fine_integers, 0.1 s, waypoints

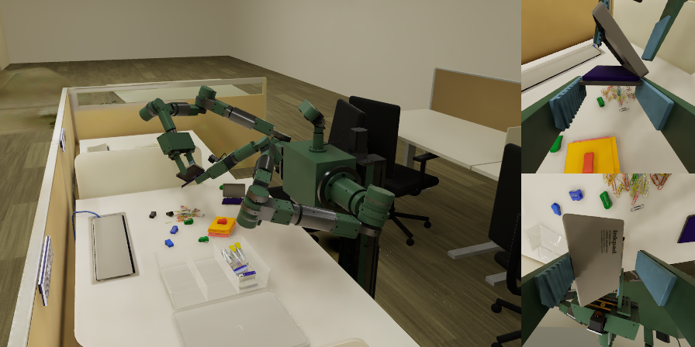R 531 -176 201, -24 55 -80, -74 -64 -22, 65. L 495 -117 187, 63 -55 -56, -66 -75 0, 58. Base. Head -18 46. Camera 905 1460 791, -35 -87 -34, -93 38 0
53088,-17634,20058,-24180,10074,6291,6484,49488,-11722,18746,23531,-8838,12550,5847,0,0,0,-3126,8032

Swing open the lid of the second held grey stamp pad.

52761,-18973,20883,-24206,10074,6332,4729,49807,-11446,18858,23607,-8651,12615,4556,0,0,0,-3108,7951
